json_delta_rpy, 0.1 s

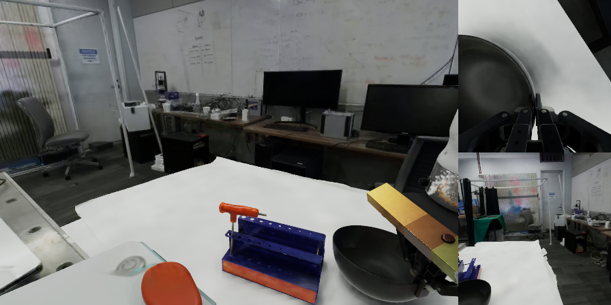R 344 99 65, 11 -5 -99, -86 50 -12, 5. Camera 317 522 407, 71 -63 -32, -67 -74 -3

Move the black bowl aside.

{"arm": {"position": {"x": 0.3, "y": 0.0, "z": 1.5}, "grip": 0.00}}
